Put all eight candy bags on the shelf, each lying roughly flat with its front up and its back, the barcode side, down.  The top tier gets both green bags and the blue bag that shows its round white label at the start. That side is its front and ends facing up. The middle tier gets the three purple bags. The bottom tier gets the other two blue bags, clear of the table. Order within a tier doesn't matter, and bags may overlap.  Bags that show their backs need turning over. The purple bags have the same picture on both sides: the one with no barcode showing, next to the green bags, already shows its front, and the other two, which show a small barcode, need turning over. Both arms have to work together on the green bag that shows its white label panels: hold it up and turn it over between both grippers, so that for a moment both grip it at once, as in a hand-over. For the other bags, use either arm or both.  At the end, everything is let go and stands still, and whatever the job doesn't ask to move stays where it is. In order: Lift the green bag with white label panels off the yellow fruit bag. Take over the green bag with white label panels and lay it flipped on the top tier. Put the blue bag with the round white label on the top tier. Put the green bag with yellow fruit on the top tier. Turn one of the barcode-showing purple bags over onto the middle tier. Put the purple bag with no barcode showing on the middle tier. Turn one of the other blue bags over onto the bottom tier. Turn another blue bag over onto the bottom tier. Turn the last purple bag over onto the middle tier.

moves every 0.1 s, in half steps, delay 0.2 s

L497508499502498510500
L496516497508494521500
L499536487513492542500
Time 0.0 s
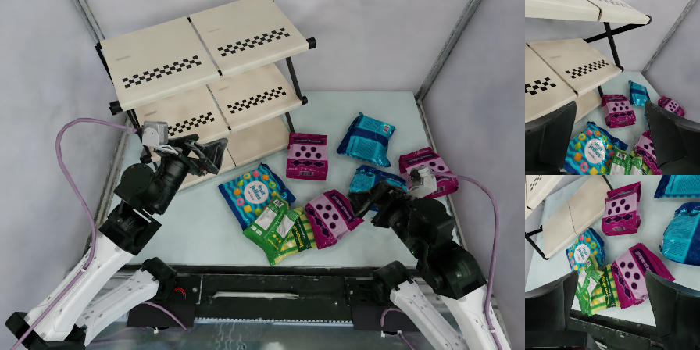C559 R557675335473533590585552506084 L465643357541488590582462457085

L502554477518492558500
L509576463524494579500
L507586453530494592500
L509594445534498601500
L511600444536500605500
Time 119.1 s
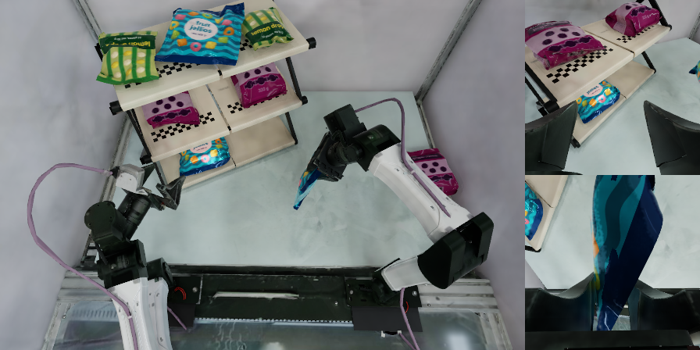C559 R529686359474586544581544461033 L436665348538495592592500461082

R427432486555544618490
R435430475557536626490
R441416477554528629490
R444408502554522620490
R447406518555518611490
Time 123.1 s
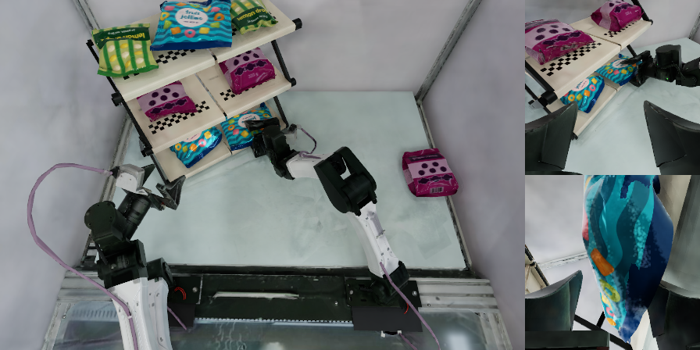C559 R483720423468534589511594468074 L436665348538495592592500461082

R505500502
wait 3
R498506501496498497500
R495510503493496494500
R488510517490492494500
R481508529489488494500
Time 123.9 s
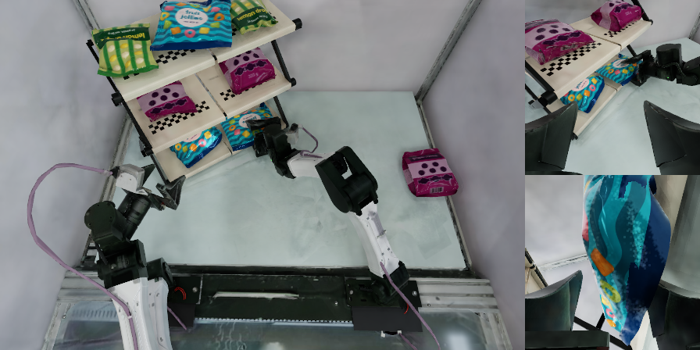C559 R484720423469535588511594467074 L436665348538495592592500461082

R471504542492486497500
R463508548497484499500
R457530545496484497500
R456550538496484495500
R463552529496486495500
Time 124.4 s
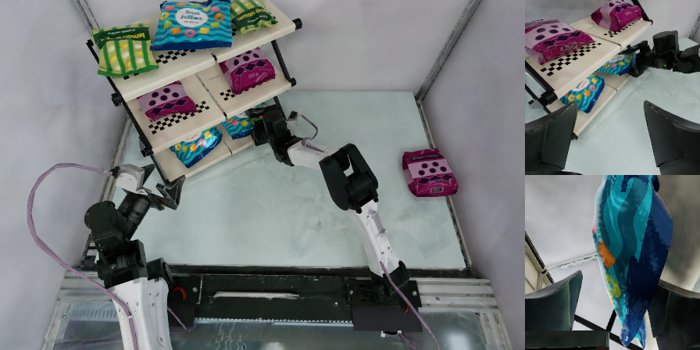C559 R482713431467535587511594467074 L436665348538495592592500461082

R471546523496488497500
R479542512496490497500
R481538507496492497500
R484538503496494497500
R483538501498494496500
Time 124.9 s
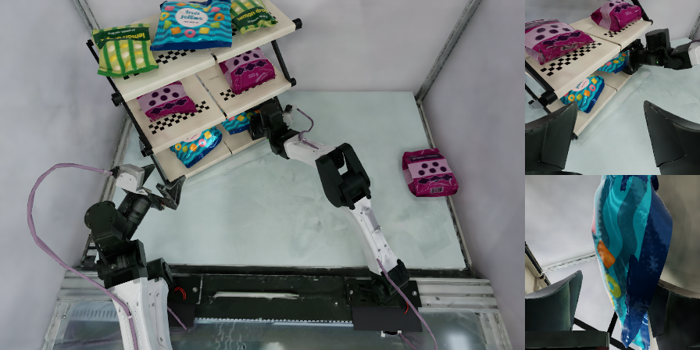C559 R479714436464536586513593467074 L436665348538495592592500461082

R483540501499494498500
R483540501499494498500
R485538501499494498500
R488524499
R491504500
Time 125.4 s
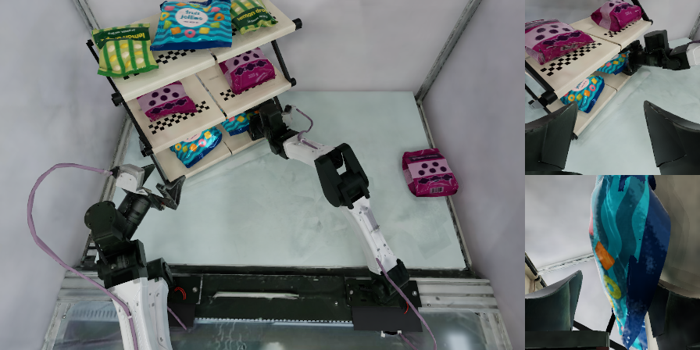C559 R479717437464537586514593466074 L436665348538495592592500461082

R495486503
R497486504
R500488504
R499488503
R499490503
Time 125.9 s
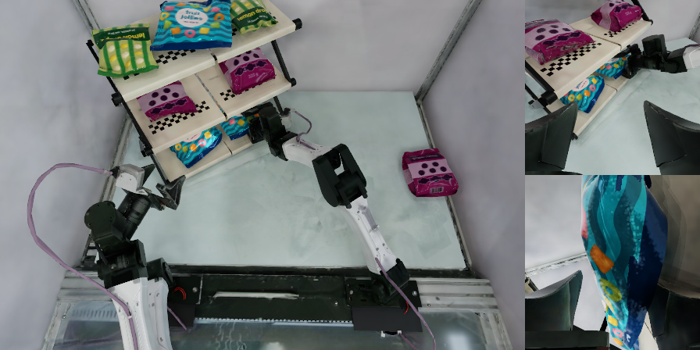C559 R478720437463538584516592465074 L436665348538495592592500461082

R499490503
R499492503
R501494502
hold
hold
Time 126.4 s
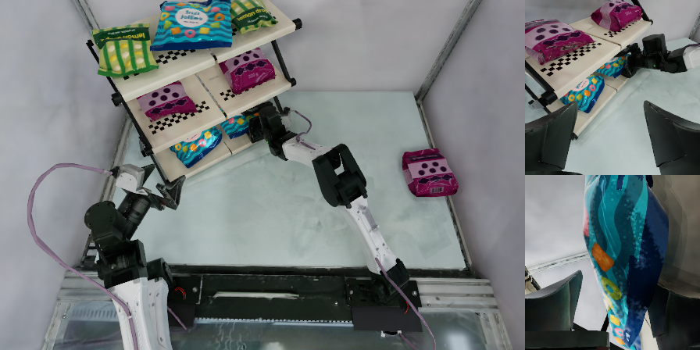C559 R478719437462537585515593466074 L436665348538495592592500461082

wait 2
R503504492495500498500
R508506483492500497500
R518514463484500494500
R528520443476500491500
R544520415468500484500
R554518393463498478500
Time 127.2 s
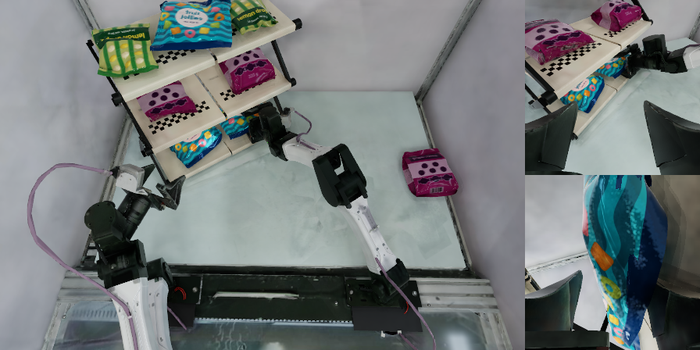C559 R478720436462538584515593465073 L436665348538495592592500461082

R569518384469492466510
R578516379475486456510
R599518383487476440507
R619530387496468427500
R648540391503460412500
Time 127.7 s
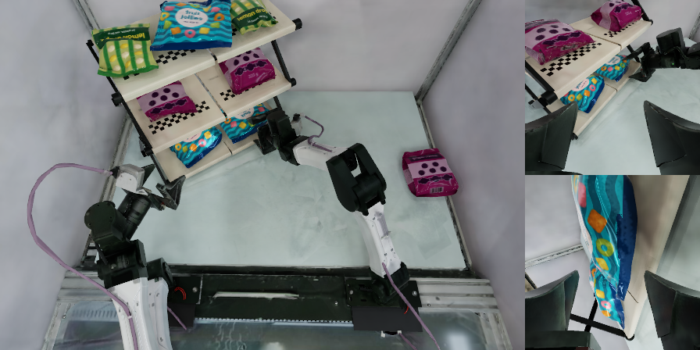C559 R488717421465550579527586457083 L436665348538495592592500461082

R668544397509456405500
R680540402510452403500
R679538401509450401500
R671534402509448401500
R669538398508448399500
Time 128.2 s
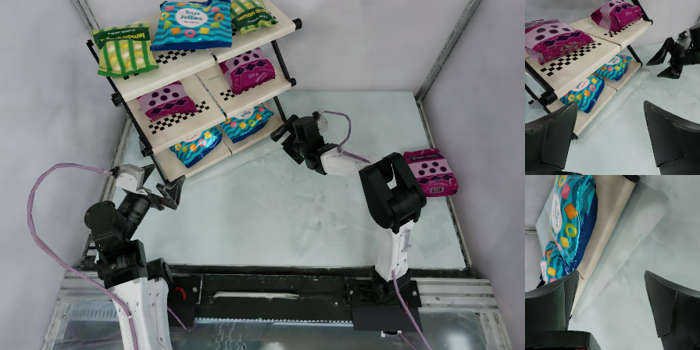C559 R513715406472555579569568476083 L436665348538495592592500461082

R669542398507450397500
R669544398507450397500
R668542401506450395500
R665540405506450395500
R661538409504450396500
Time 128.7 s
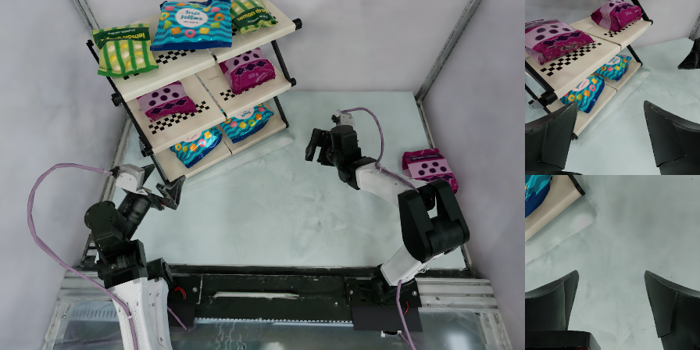C559 R543712394483554582597523505083 L436665348538495592592500461082

R654536410504450396500
R647534413505448398500
R639532415505446398500
R633528420506444400500
R624526424506442400500
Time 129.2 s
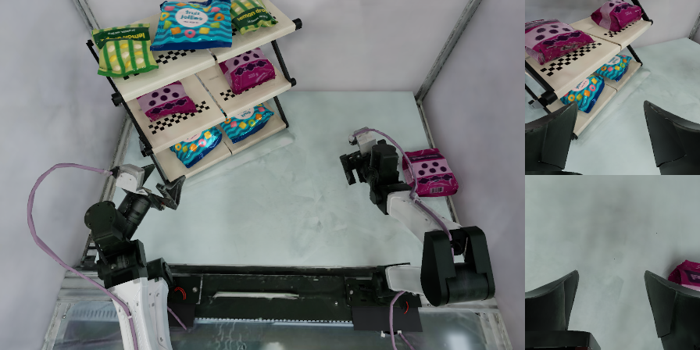C559 R575711381496550586590464525083 L436665348538495592592500461082

R617524425509442401500
R609524427509442401500
R603526427506446404500
R596526433506450409500
R578536439499460428500
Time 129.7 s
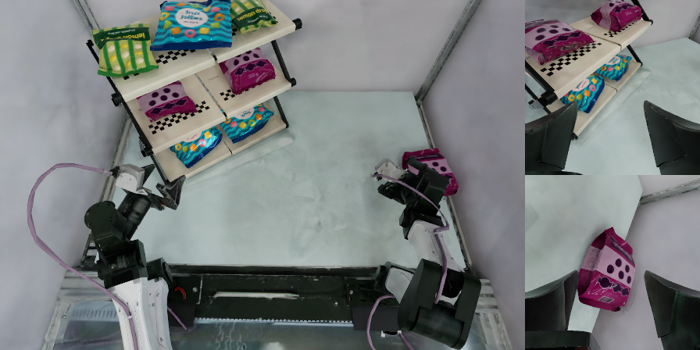C559 R608707368506539592546417532083 L436665348538495592592500461082

R560548445495468447500
R529560458490478474500
R508564465487488495500
R487560477488490508500
R474556483489492514500
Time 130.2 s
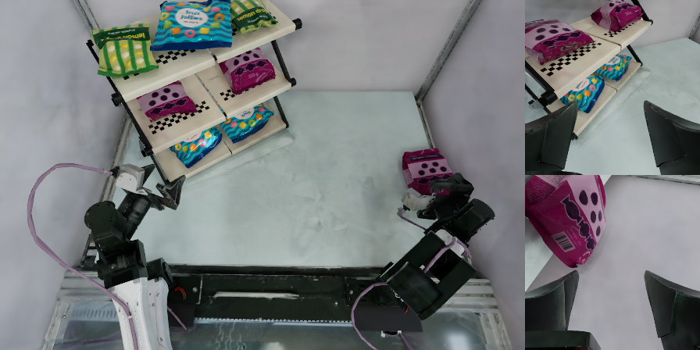C559 R631706357514533593502406533083 L436665348538495592592500461082

R470556488489492519500
R470556488490494520500
R472558487488496521500
R471560485489496523500
R473558486488498521500
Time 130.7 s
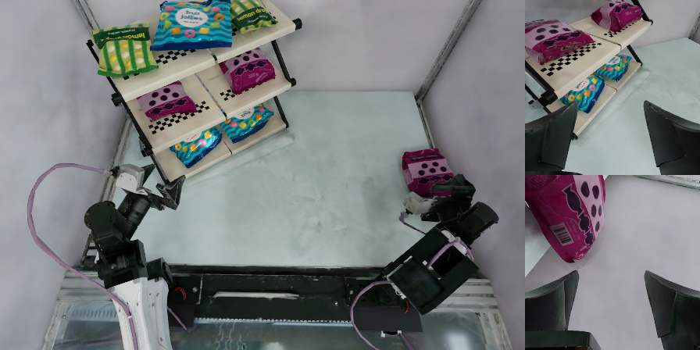C559 R632706357513532594497406533083 L436665348538495592592500461082

R476548487489498519500
R485532492491500513500
R491516495495500509500
R495508498
hold
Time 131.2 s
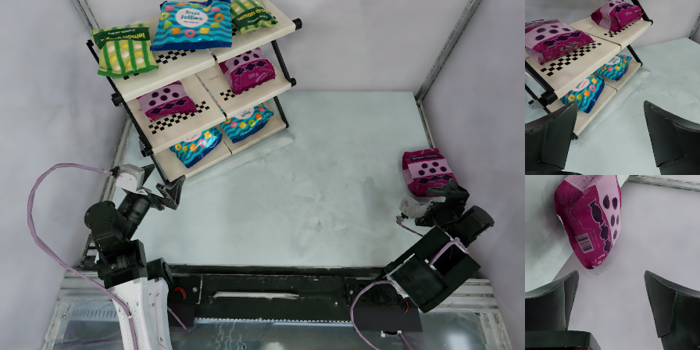C559 R629713355510537592504407537083 L436665348538495592592500461082

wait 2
R503496501
R502496499
R503496501
R501496502
R501496502
hold
R502496499
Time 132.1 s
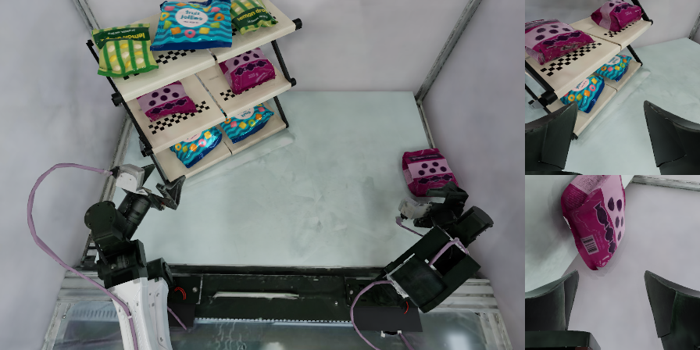C559 R628714355509538592506408538083 L436665348538495592592500461082

R507492506505500491500
R512490512511502486500
R514512516512502483500
R512536516510502484500
R508550516506504490500
R510546517505506491500
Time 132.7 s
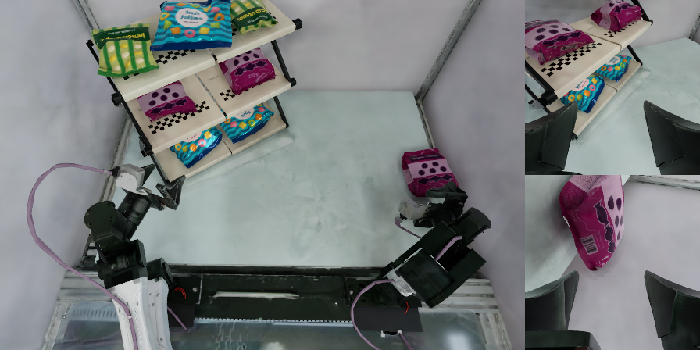C559 R629717355510536593505407536083 L436665348538495592592500461082

R517524532503508492500
R522512547501510493500
R523508562498510496500
R525510572496510500500
R526512574495510503500
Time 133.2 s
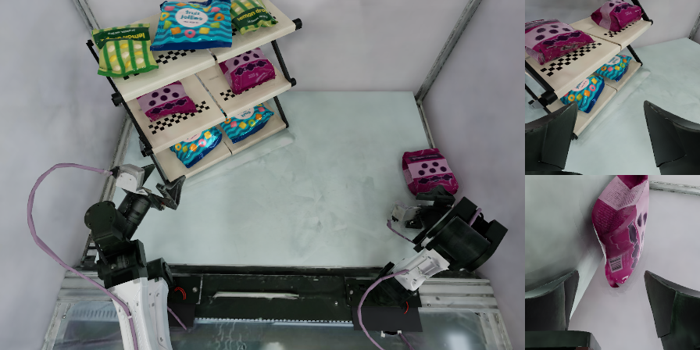C559 R628726360508537593505407536083 L436665348538495592592500461082

R524514575493510503500
R521514574495510503500
R520514575495508503500
R517510560496508500500
R514504549497506499500
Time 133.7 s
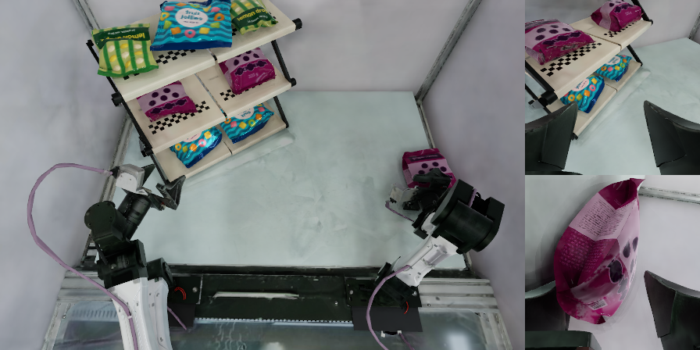C559 R629726376508536593504407536082 L436665348538495592592500461082

R513502532502506499460
R513496523507504497460
R512498516509504496460
R512494516511504495460
R511492515508504494460
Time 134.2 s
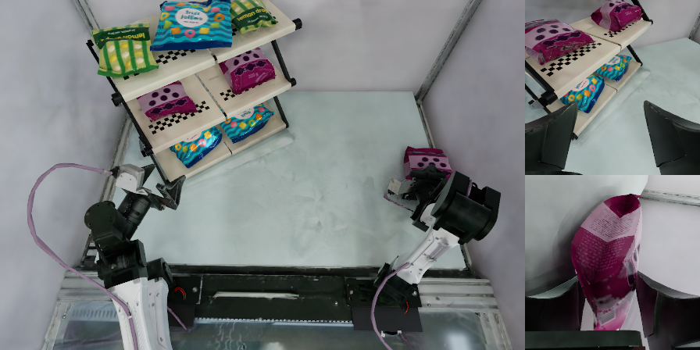C559 R630729382508537592507407537057 L436665348538495592592500461082

R509492514506502495460
R504490505500502500490
R500490500493502503490
R499454494491502504490
R499422489491502504490
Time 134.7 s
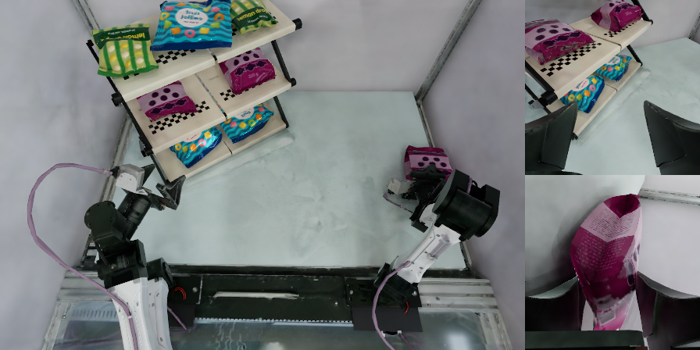C559 R630729382508536593506407535056 L436665348538495592592500461082

R505392497503502496490
R518368514519502484490
R524388524522502481490
R524410528520500482490
R524424527520500482490
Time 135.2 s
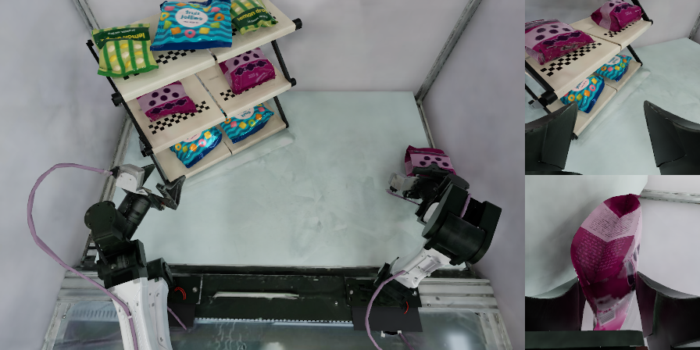C559 R627721379506542590512410541056 L436665348538495592592500461082

R524422527522500481490
R525416530523500478490
R525416530525500477490
R524418528523500478490
R519432522520500482490
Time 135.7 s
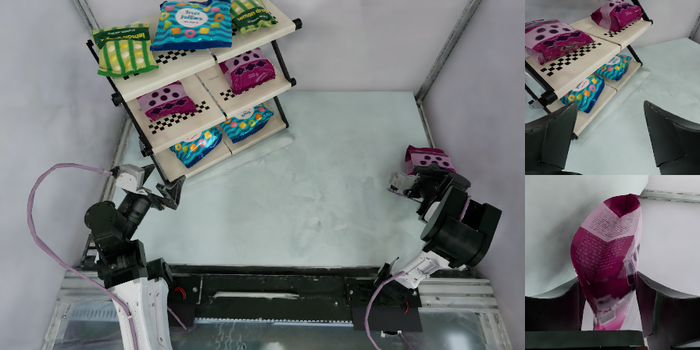C559 R628720379506543590513410542056 L436665348538495592592500461082

R513452514515500484490
R508474507508500489490
R504490503504500494490
hold
hold
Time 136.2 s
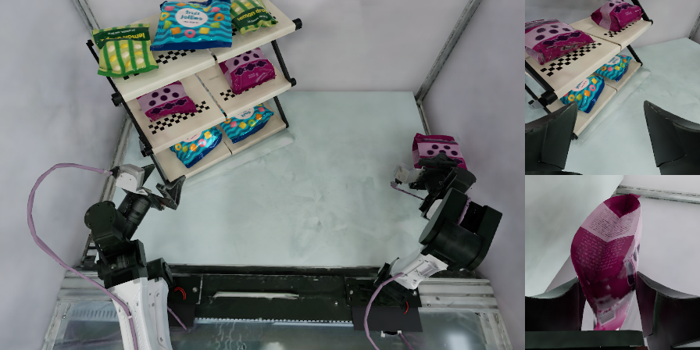C559 R630711382509534594506406534056 L436665348538495592592500461082

hold
R502504499
R502506499
R502506499
R502506499
R502506499
R500506500
R500506500
R487520491490502516490
R473536480480504532490
R438542463465510558490
R411540447455518579490
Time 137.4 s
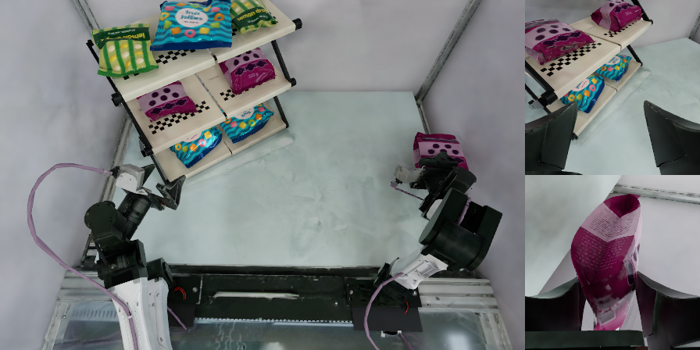C559 R630711382509534593506406534056 L436665348538495592592500461082

R374516438448526595490
R350504429437532607490
R340496423429542608490
R338498415422550607490
R338500408416558599490
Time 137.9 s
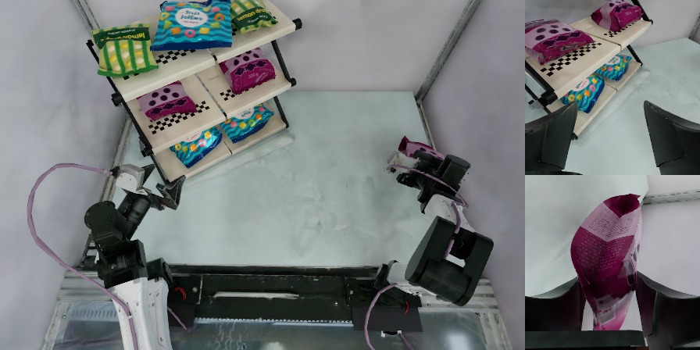C559 R614706378499552585543423547056 L436665348538495592592500461082

R340500405413564592490
R342492413418568585490
R343486426423572580490
R343482439433574582490
R342476451442574583490
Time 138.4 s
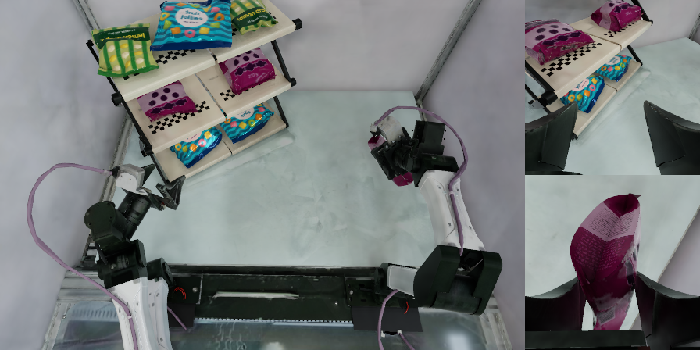C559 R583693373484571568583471549055 L436665348538495592592500461082

R341462462454572590490
R338448475465568596490
R337438486474560600490
R335428496485550604490
R351424502497536597490
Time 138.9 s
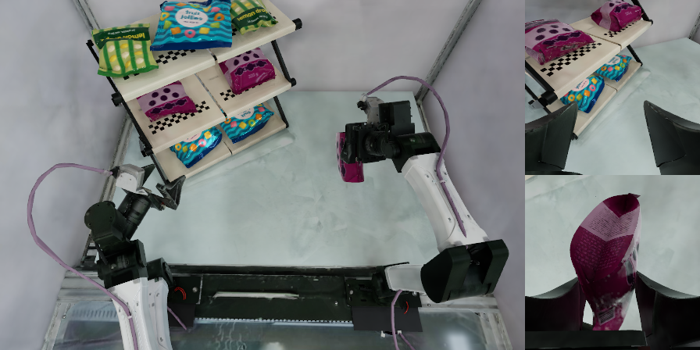C559 R553683371469572562595524520055 L436665348538495592592500461082

R368428500503524587490
R405464487498514563490
R431494480493506541490
R460510481490502525490
R477514484490502516490
